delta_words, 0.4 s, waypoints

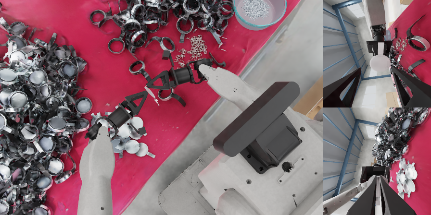R -51 1222 393, -95 -8 -31, -13 98 14, 8. L -71 1216 351, 74 -1 67, -13 98 16, 76. Camera 1398, -1 97 25, 100 1 0

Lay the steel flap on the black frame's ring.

R up 1 away 1 tipaway 0 close 8 L right 6 down 6 away 3 tipaway 0 close 1
